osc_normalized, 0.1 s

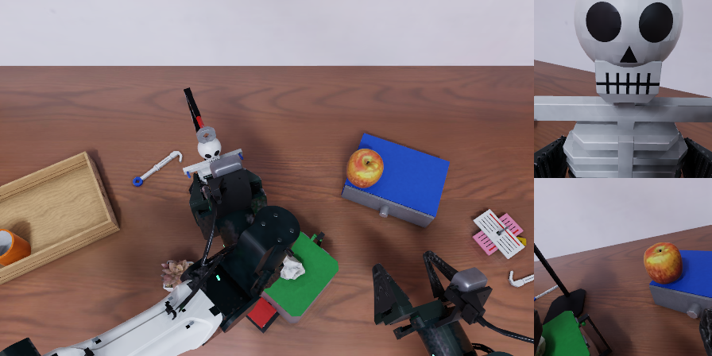R 233 -202 185, 94 32 -6, 28 -90 -34, 96. L 373 82 218, 92 37 -15, 37 -93 -2, 54. Camera 74 -4 803, 44 1 -90, 0 -100 -1

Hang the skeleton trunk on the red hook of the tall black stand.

[0.000, 0.000, 0.000, 0.000, 0.000, 0.000, -1.00, -0.002, -0.006, 0.005, -0.003, -0.003, -0.001, 0.12]
